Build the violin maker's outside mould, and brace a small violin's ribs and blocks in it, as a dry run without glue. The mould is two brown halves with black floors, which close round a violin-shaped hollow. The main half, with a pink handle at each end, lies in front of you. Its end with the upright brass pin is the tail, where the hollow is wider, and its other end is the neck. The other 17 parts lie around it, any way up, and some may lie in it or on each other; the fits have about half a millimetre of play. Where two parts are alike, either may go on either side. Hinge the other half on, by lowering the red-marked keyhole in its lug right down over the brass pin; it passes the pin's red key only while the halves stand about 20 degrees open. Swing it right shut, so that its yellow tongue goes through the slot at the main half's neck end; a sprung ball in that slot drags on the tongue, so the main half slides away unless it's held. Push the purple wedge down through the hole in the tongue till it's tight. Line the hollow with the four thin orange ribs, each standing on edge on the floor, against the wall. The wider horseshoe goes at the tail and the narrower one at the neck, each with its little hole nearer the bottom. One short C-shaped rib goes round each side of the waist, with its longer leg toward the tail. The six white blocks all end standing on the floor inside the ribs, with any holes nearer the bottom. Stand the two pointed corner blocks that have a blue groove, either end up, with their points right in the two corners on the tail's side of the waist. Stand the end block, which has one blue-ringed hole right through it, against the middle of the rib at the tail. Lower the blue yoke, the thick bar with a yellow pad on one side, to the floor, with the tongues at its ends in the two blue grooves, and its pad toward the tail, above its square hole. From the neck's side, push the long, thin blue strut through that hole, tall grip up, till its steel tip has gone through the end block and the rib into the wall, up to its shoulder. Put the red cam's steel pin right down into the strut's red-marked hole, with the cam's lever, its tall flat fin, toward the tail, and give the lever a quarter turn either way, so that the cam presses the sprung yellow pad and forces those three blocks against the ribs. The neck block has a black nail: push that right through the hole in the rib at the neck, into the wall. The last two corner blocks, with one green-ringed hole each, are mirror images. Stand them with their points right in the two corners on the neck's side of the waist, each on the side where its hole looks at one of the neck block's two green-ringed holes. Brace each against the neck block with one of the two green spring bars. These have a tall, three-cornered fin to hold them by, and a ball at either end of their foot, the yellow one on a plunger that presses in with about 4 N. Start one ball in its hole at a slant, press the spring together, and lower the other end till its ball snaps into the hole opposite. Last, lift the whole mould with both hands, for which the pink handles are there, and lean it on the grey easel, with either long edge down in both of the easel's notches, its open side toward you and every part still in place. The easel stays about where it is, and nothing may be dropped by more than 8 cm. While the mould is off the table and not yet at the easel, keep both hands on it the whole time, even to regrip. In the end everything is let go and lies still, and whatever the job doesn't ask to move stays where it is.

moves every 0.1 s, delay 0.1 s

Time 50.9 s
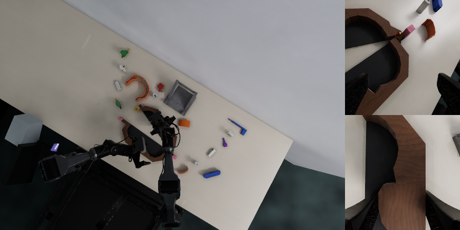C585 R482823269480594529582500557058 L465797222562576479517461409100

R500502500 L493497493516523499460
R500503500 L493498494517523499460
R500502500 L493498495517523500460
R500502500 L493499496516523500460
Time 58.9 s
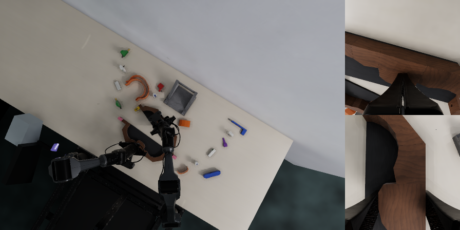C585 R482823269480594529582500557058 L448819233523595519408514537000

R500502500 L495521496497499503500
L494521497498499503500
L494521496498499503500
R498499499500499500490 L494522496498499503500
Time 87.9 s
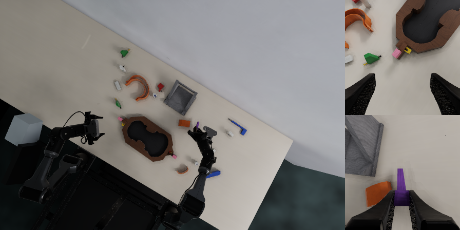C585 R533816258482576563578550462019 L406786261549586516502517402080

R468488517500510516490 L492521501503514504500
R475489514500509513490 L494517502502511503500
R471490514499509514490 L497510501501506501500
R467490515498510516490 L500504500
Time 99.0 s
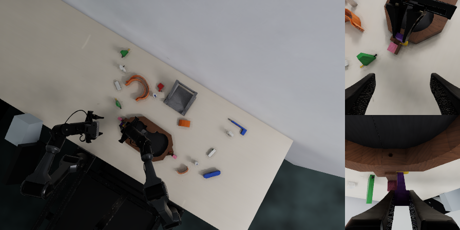C585 R425812263436563544443499418019 L403792261547587512487521403080

R498509502
R499508502
R498507501
R498506501
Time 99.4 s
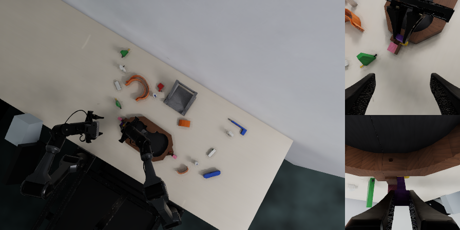C585 R425813263437564544442500418019 L403792261547587512487521403080

R498505501
R498504501
R498504501
R498504501
R498504501
R498504501
R498504501
R498504501
R498504500
R499503501
R499503500
R498503500
R498503500
R498502500
R499502500
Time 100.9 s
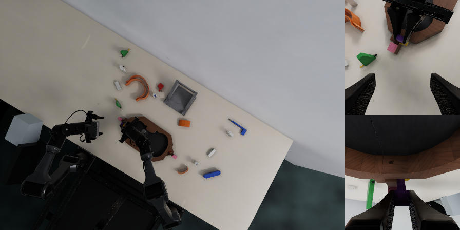C585 R425814263438565544442500418019 L403792261547587512487521403080

R499502500
R499502500
R499502500
R499502500
R499502500
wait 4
R501515495497499498490
R502529491494499497490
R504541487491498495490
R507553482489498494490
R508557481489498493490
R510569475486498492490
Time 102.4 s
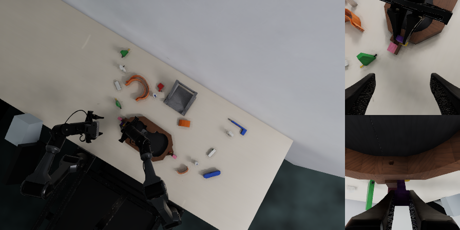C585 R425814263438565544443500418019 L403792261547587512487521403080

R510568475486498493490
R512579469484497491490
R512575470485497491490
R511571472486498492490
R511571472486498492490
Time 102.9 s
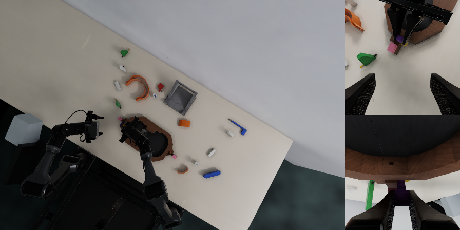C585 R425814263438565544443500418019 L403792261547587512487521403080

R511571472486498492490
R511571472485498492490
R511571472485498492490
R511571472485498492490
R511571472486498492490
R511571472486498491490
R511571472486498491490
R511571472485498492490
R511571472486498492490
R511571472486498492490
R500500500500500500490
hold
R502514495497500499490
R503515494497500498490
R503514494497499498490
R503515494497500498490
R503513494497500498490
R502511494497499499490
R502512494497499499490
R502512494497500498490
R503512495497500498519
R503512495497500498519
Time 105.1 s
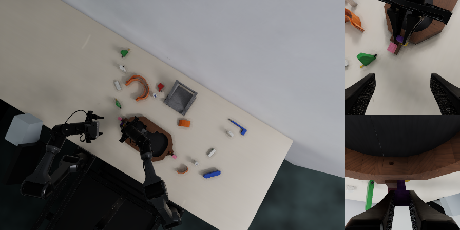C585 R425815263437565543443500418020 L403792261547587512487521403080

R502512494497499499515
R503506496
R503506497
R503506497
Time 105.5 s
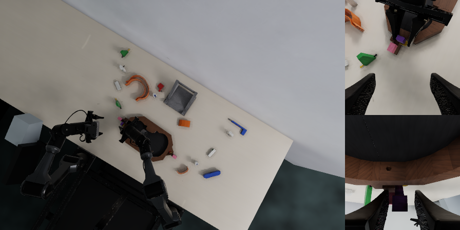C585 R424816263437566542444499417036 L403792261547587512487521403080

R503506497
R505504496
R507503496
R509500493
R512497491
R516493489
R518489490
R516487491
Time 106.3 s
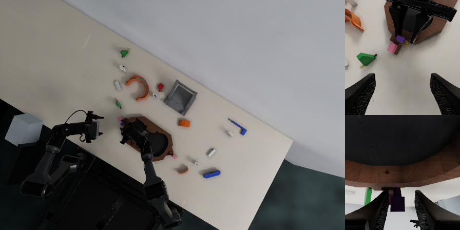C585 R427817260438567541444499417036 L403792261547587512487521403080

R513483494
R515477496505498498500 L500492503499498500500
R518473497507495497500 L500484507498496501500
R525465497512491494500 L502472517496489503500
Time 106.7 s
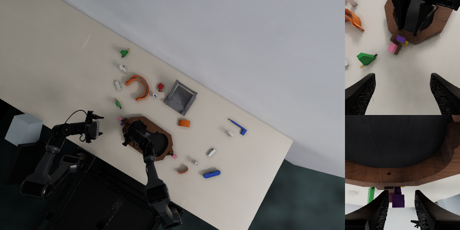C585 R430814258439567541444499417036 L403791262547587513488520403080

R532460496515489491500 L503465524495484504500
R536458494518487489500 L506463528494480505500
R537458492518486488500 L508464529494478505500
R536460490518486487500 L511468529495476504460
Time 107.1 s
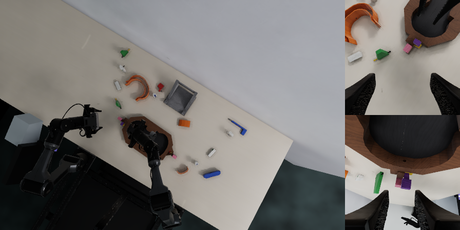C585 R439804257440566544454517413036 L405781270542589517504516401080

R536462488518486486500 L512470529495475503460
R536464486518486486500 L514474529496475503460
R536465484518486485500 L516477529497475502466
R535467482517486485500 L518482529498474502479
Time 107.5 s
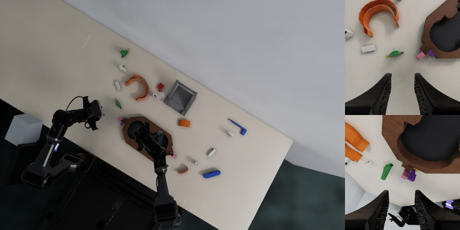C585 R450793255442566548471539412036 L410772280534592521530511405028

R534468481517486484500 L520485529498474501492
R534470480516486484500 L522490530499474501500
R534472479516487483500 L524494530499474500500
R533474477516487483500 L527500529500474500500
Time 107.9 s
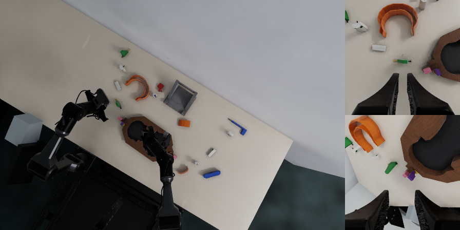C585 R460784250445566551491557418036 L417769290525593527555509417014

R533475475515487482500 L529504529500474499500
R531477475514487482500 L531509527501476499500
R529479475514488482500 L532512526502476498500
R522485480510491486500 L524509520503482499500
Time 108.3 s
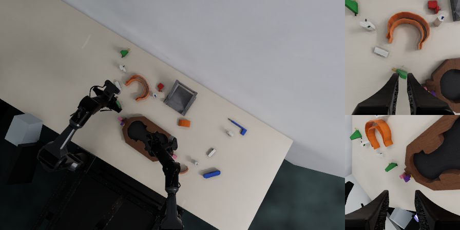C585 R469778244449567554510567427036 L425772297518594530573508432014

R520487481509492487500 L525510519504483498500
R521487480509492487500 L529512519505483497500
R520487480509492487500 L529511519506484496500
R520487480509492487500 L531515517506484496500
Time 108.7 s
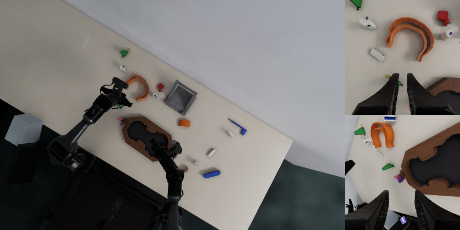C585 R476774238453568556529572437036 L434780303510594533586508450014

R519488480509492486500 L532516517506484496500
R519489479508491486500 L533518516507484495500
R519490478508492486500 L533520514507485495500
R519491478508492486500 L533522513507486494500
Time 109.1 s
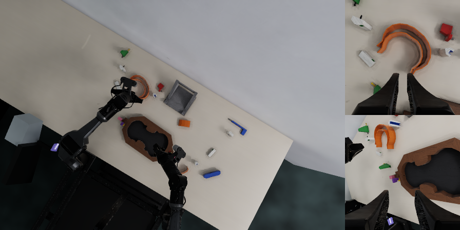C585 R481771233457569558543573447036 L443790306505593537594508467014

R518492478508492485500 L534522512508486494500
R514493483506494489500 L526513510507490495500
R514494482505494488500 L526513508507491494500
R515494480506493487500 L527516508507491494500
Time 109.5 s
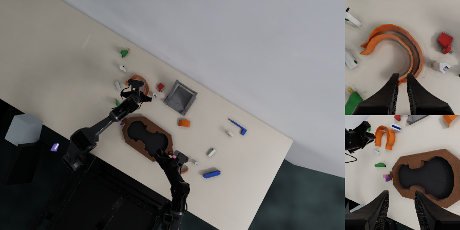C585 R485769227461570560556570456036 L451800308502591541598506481014

R516494478506493486500 L529519508507490493500
R518494474507491483500 L527520507506492494500
R520494470508490480500 L524519507506493494500
R521496467508489478500 L517508507506496495500
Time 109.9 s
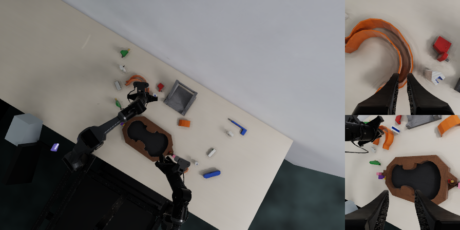C585 R490768221465571561569564465036 L458810309501590544600503491014

R520497466507489477500 L512498506505498496500
R514498476505492483500 L509490506504500497500
R513500478504493485500 L507488505504501498500
R512501479503493486500 L506489505504501498500
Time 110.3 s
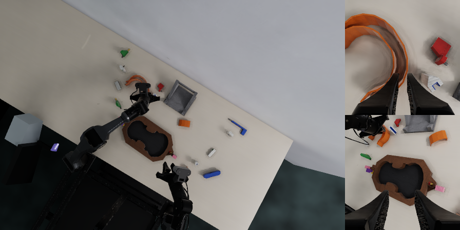C585 R495767213473573563584550478036 L460813309501589546600502494014

R512501478503493486500 L505490504503501498500
R509500483503495489500 L505490504503501498500
R508500485502496490500 L505490504503501499500
R507501487502497491500 L505491504503501499500
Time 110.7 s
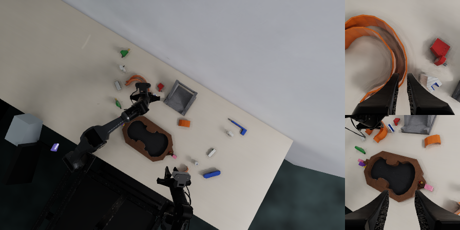C585 R497767208477574564590541486036 L460813309501589546600501494014

R507501487502497492500 L505491504503501499500
R507502488501497492500 L505491503503501499500
R507502488501498492500 L504491503503501499500
R507501488501498492500 L504490503503501499500
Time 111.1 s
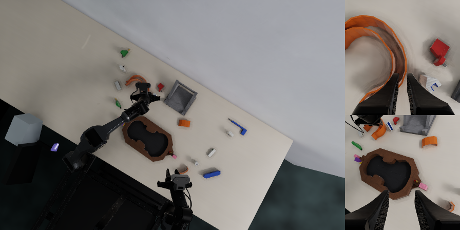C585 R499768206480574564593534490036 L460813310501589546600501494014

R506501489501498494500 L504491503503501499500
R505500492501499496500 L504491503503501499500
R503499494501500497500 L504490503503501499500
R502498496 L505490503503501499500
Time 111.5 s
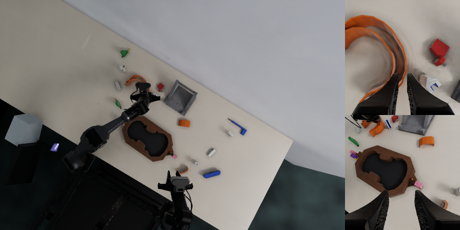C585 R500769203482575564595530492036 L460813310501589546600501494014

R502498496 L504490503503501499500
R502498497 L504491503503501499500
R502498497 L504491503503501499500
R502498497 L504490503503501499500
R502498497 L504491503503501499500
R502498497 L504491503503501499500
R502499497 L504491503503501499500
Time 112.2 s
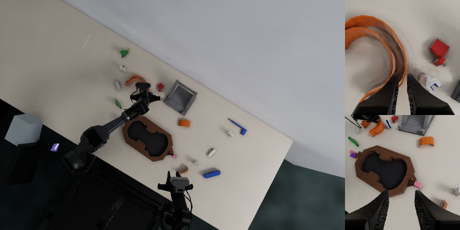C585 R500768203482575564595529492036 L460813310501589546600501494014

R502500498 L504491503503501499500
L504491503503501499500
L504491502503501499500
L504492502
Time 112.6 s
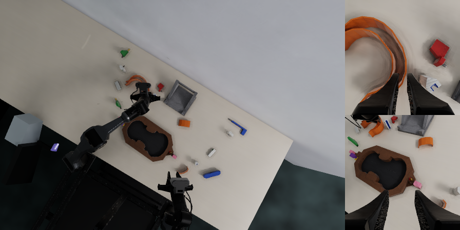C585 R500768203483575564596528492036 L460813310501588547600502494014

L503493502
L503494502
L503494501
L502495501
